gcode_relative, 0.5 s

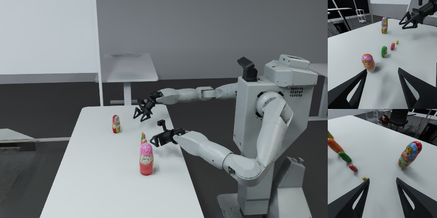R 745 -285 96, 62 57 -54, 68 -73 1, 66. L 642 36 91, 60 -69 -40, -76 -66 1, 76. Base. Camera 737 1763 911, -8 -94 -34, -100 8 0

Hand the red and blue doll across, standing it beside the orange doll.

T1 G91 G1 X38.0 Y-40.1 Z31.2 A1.9 B-1.9 C-9.6 S79.8
T2 G91 G1 X-40.1 Y-46.5 Z24.3 A-4.3 B-3.8 C-9.6 S89.0
